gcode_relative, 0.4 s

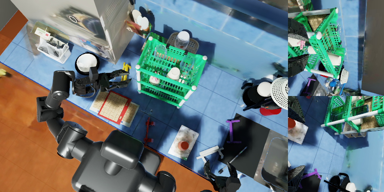R 264 -446 370, 76 29 -58, 36 -93 0, 95. L 418 160 486, 71 -65 -28, -65 -75 9, 33. Camera 124 -81 1435, 24 12 -96, 46 -89 0

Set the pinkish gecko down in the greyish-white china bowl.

T2 G91 G1 X17.4 Y-54.6 Z-83.2 A4.0 B-4.8 C23.9 S31.9
